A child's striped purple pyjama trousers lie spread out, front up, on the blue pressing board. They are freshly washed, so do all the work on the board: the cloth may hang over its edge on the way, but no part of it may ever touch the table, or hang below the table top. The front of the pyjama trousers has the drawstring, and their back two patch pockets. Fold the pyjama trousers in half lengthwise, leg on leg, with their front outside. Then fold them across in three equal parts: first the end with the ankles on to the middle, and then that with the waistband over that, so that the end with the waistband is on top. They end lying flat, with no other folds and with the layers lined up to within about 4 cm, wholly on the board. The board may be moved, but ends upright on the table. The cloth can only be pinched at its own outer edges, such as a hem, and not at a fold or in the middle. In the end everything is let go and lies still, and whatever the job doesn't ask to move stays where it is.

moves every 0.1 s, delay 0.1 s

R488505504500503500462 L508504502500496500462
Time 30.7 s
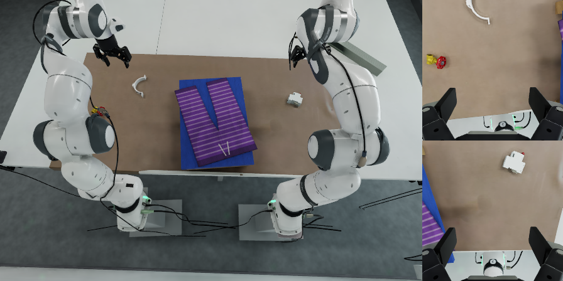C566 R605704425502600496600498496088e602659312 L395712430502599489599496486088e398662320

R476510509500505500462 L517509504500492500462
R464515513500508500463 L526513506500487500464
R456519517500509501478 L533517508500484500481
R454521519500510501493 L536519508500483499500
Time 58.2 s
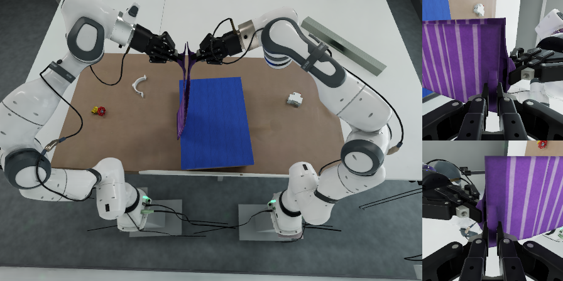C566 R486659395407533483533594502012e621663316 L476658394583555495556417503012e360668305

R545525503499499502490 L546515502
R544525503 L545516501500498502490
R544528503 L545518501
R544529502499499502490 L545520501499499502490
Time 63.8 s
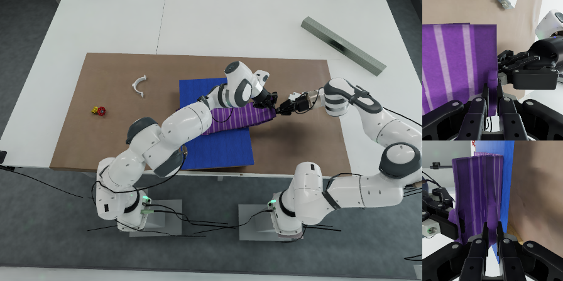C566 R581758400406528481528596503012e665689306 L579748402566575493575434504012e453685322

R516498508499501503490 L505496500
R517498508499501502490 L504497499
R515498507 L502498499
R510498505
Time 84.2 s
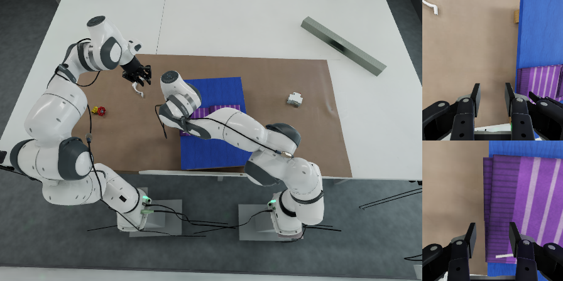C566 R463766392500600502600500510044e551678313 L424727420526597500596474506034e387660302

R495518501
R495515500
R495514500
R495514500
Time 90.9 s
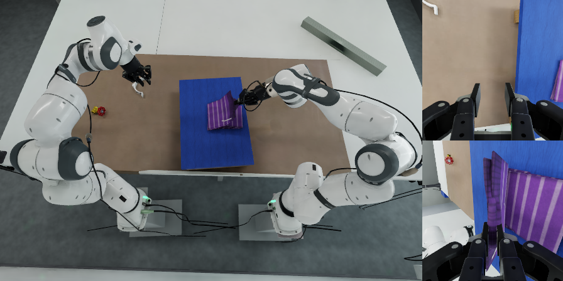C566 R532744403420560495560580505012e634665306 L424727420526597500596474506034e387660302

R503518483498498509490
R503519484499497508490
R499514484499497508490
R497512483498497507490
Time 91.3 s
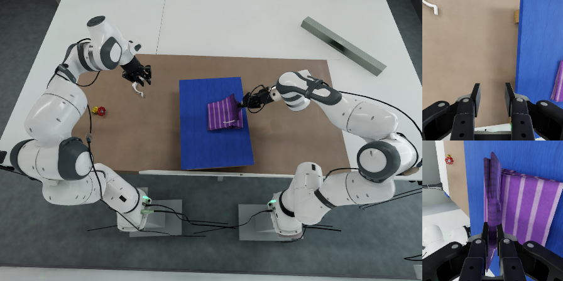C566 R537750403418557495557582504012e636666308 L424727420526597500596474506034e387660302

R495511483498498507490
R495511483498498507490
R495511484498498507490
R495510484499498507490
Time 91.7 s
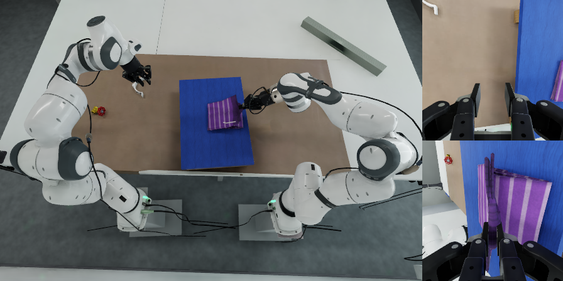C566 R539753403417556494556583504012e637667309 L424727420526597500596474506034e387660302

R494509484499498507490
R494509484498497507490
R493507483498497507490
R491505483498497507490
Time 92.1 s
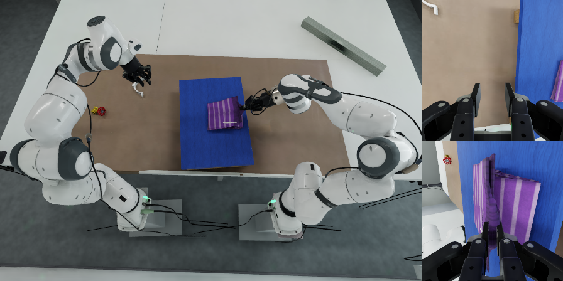C566 R540756403417555495555583504012e638667310 L424727420526597500596474506034e387660302

R490502483498498507490
R489500483498498507490
R489500483498498507490
R489500483498497506490
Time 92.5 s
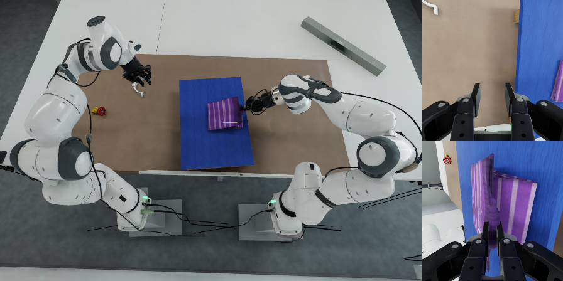C566 R540757403416555494555584504012e638668310 L424727420526597500596474506034e387660302

R491499485499498506490
R493496490500499505490
R496494495500499504490
R499494498
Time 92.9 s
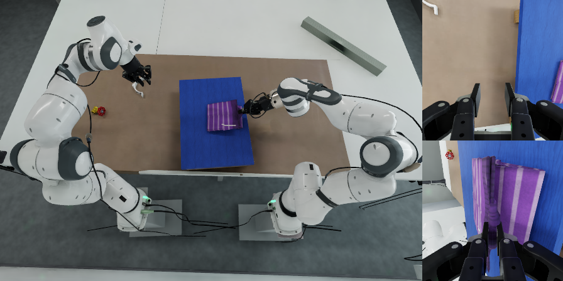C566 R538758399415552492551586504012e641669311 L424727420526597500596474506034e387660302

R501496501
R501499501
R501502501
R501503501
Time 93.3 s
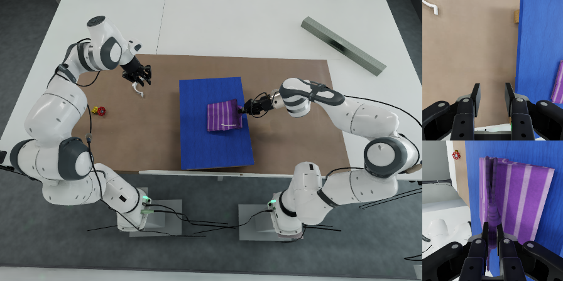C566 R537756399413548492548588504012e644671311 L424727420526597500596474506034e387660302

R502503501
R502503501
R502503501
R502502501
R502502502
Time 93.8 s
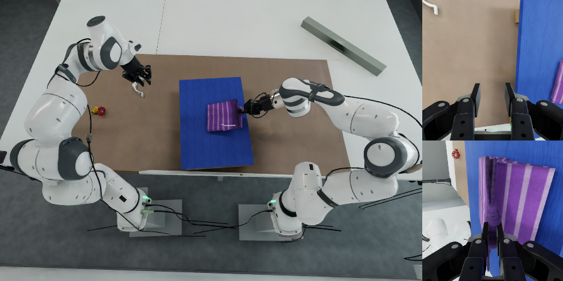C566 R537757399413549492549587505012e644671311 L424727420526597500596474506034e387660302

R502502502
R501502502
R501501501
hold
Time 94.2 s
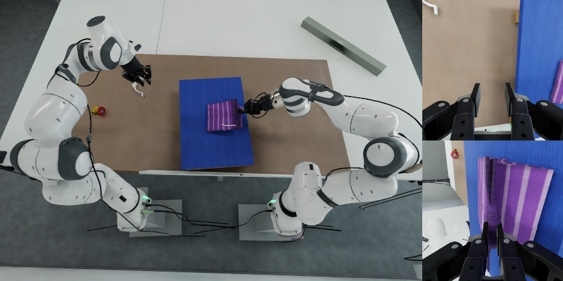C566 R538757399414550492549587505012e643671311 L424727420526597500596474506034e387660302

hold
hold
hold
hold
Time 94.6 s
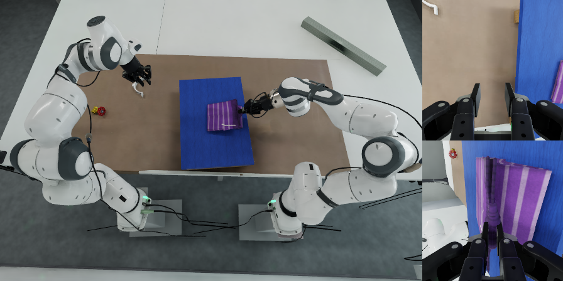C566 R538757399414551491550586505012e642670311 L424727420526597500596474506034e387660302

hold
R500499499499501501532
R500499499500501501532
R500499499500501501532
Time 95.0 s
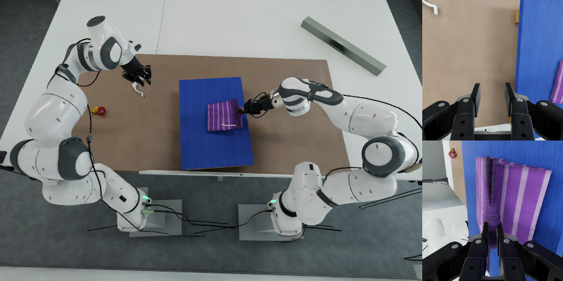C566 R538757399414551491550586505016e642670311 L424727420526597500596474506034e387660302

R500499499500501501523
R500499499500501501510
hold
hold
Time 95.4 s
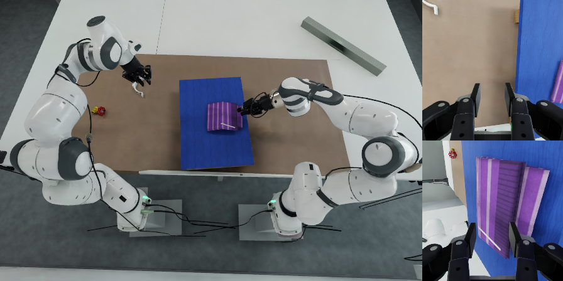C566 R538757399414551492550586505044e642670311 L424727420526597500596474506034e387660302

hold
R498499499
R498499499
R498499500
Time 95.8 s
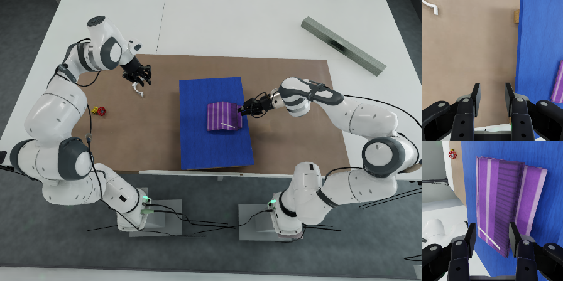C566 R538757399414551492550586504044e642670311 L424727420526597500596474506034e387660302

R499498500
R499498501
R499498500
R504492501501500497500
R509486501501500493500
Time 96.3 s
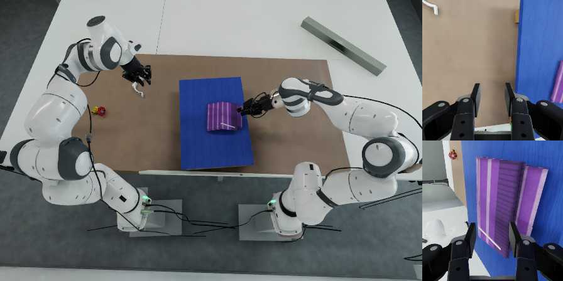C566 R538757399414550492550586504044e642670310 L424727420526597500596474506034e387660302

R520476502501500486500
R531471502502499480500
R542465503502498476500
R549463506502498474500
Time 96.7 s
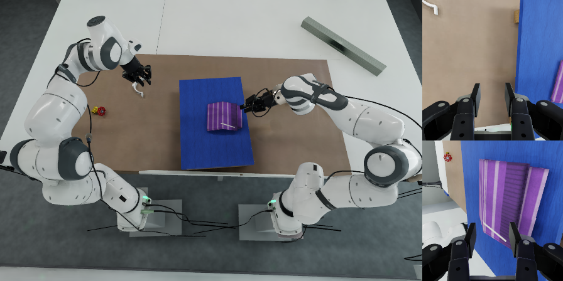C566 R542749399420559495559581505044e641668302 L424727420526597500596474506034e387660302

R553463506501498473500
R553464506500499472500
R553465506500499472500
R553466506500499471500
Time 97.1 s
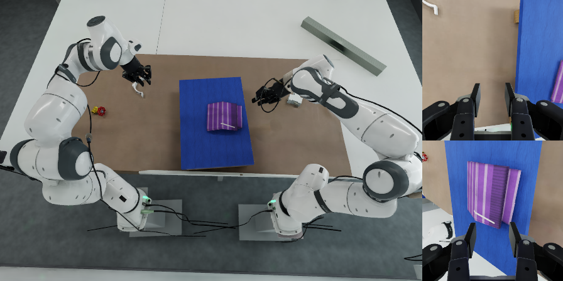C566 R557735401436577497576564508044e637665292 L424727420526597500596474506034e387660302

R539479505499499478500
R525493504498499485500
R514505503497499490500
R509513502497499492500
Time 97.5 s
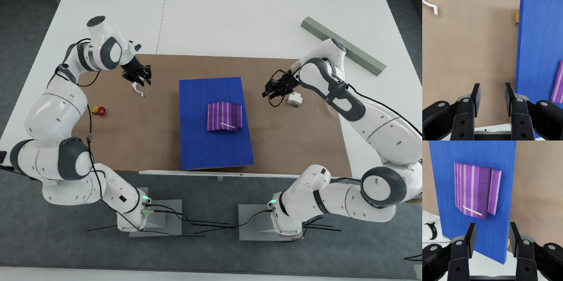C566 R566725402448585498585552509044e635665288 L424727420526597500596474506034e387660302

R508513502497500492500
R508513502497500492500
R506511502497500494500
R503507503498499496500
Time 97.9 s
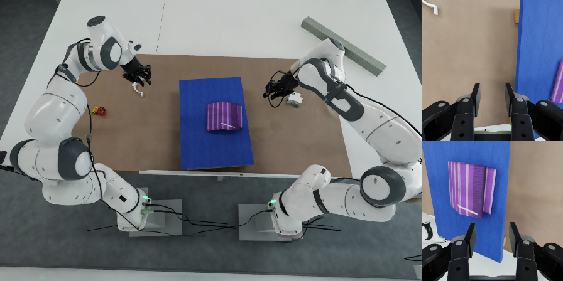C566 R567727401451587497587549508044e634664288 L424727420526597500596474506034e387660302

R502503504499500497500
R502500503
R501498501
R500497499
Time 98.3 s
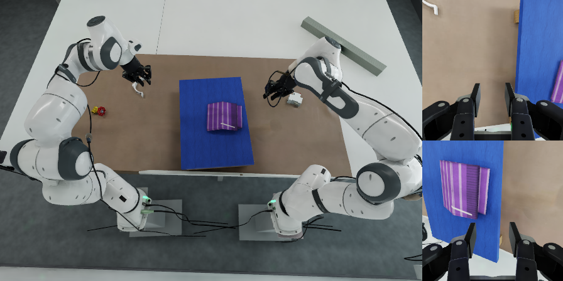C566 R568729402455589496589545508044e632663290 L424727420526597500596474506034e387660302

R500498498
R500499498
R499499498
R499499498
R499499498
R499499498
R499499498
R499499498
R499499498
R499499498
R499500498
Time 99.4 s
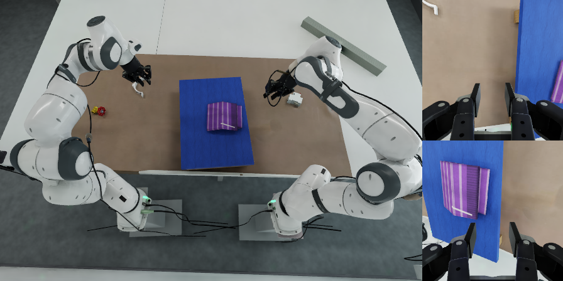C566 R568728402455589496589545508044e631663290 L424727420526597500596474506034e387660302

R499501498
R499502498
R499502498
hold
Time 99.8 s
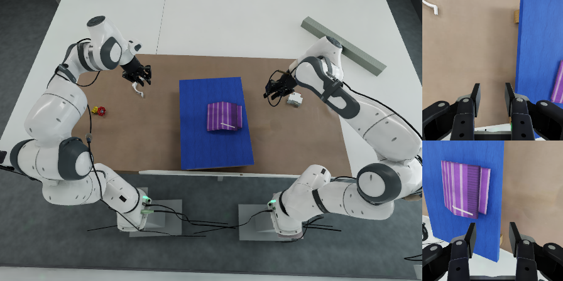C566 R568728402454589496589546508044e632663290 L424727420526597500596474506034e387660302

hold
hold
hold
hold
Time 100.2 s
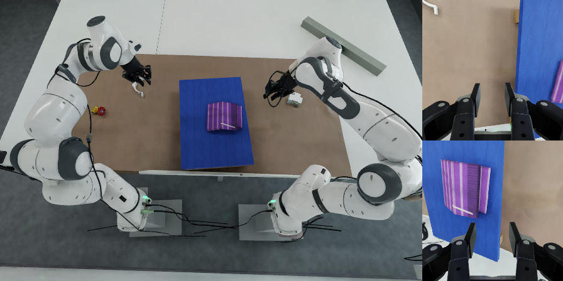C566 R568728402454589496588546508044e632663290 L424727420526597500596474506034e387660302

hold
hold
hold
hold
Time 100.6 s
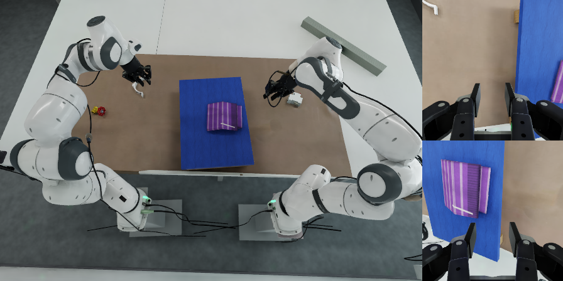C566 R568728402454589496588546508044e632663290 L424727420526597500596474506034e387660302

hold
hold
hold
hold
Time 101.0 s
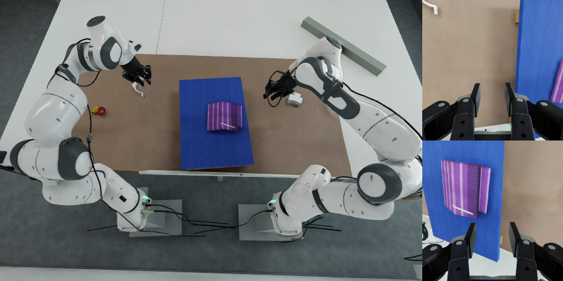C566 R568728402454589496589546508044e632663290 L424727420526597500596474506034e387660302

hold
hold
hold
hold
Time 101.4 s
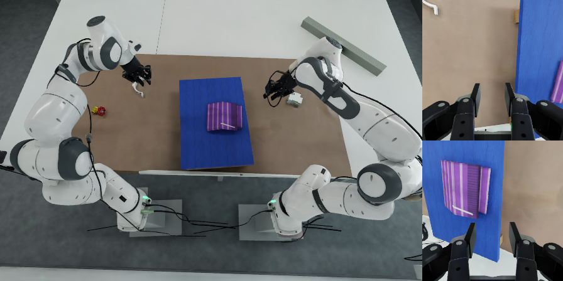C566 R568728402454589496589546508044e632663290 L424727420526597500596474506034e387660302

done
